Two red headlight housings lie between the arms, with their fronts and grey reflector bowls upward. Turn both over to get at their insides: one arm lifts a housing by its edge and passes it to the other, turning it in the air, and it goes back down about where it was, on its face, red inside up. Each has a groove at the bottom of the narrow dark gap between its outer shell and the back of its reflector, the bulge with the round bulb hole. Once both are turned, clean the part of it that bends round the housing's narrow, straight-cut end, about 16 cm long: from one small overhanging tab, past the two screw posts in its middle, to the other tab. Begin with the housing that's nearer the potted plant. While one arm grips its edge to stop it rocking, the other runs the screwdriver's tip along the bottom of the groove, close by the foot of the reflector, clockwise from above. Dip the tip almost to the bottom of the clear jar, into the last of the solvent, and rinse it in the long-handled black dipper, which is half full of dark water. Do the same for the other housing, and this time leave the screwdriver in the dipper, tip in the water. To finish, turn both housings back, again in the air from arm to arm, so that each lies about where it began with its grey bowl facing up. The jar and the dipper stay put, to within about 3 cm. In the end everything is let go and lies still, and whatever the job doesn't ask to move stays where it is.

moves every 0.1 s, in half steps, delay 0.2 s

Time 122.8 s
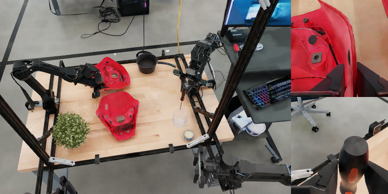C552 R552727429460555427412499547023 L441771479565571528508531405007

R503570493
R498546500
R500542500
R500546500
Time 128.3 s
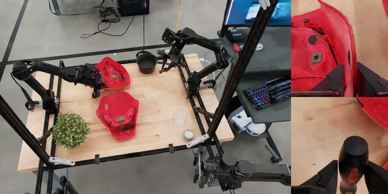C552 R529740488451578461413453514023 L441771479565571528508531405007

R488502559513492506490
R492502546511494504490
R492502546509492504490
R490500559509490506490
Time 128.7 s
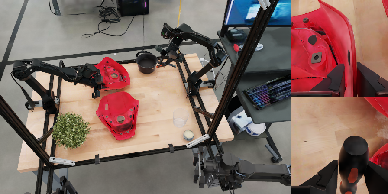C552 R527741498451579464414449506023 L441771479565571528508531405007

R492500546509494504490
R494500546509494504490
R493502560509492504490
R494502548509492504490
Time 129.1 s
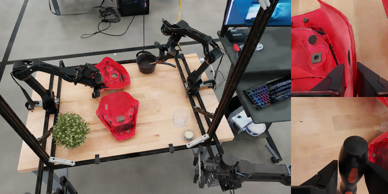C552 R526741507450580465415447501023 L441771479565571528508531405007

R494506544507492505490
R492512558509492506490
R494510546507494505490
R492524532505496503490
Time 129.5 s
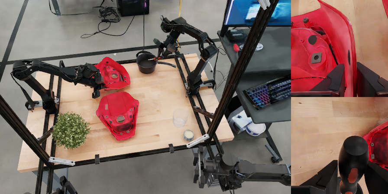C552 R524743518449580467417444493023 L441771479565571528508531405007

R486542535502496502490
R484560533
R484566525
R492544510
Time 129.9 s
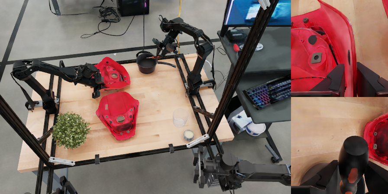C552 R522751525449579467419443489023 L441771479565571528508531405007

R492542510
R488552514
R486554515
R488544512
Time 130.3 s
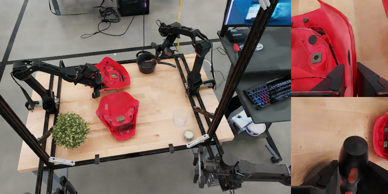C552 R520761527449579467418443489023 L441771479565571528508531405007

R500522512
R510508512
R510498510
R505498505
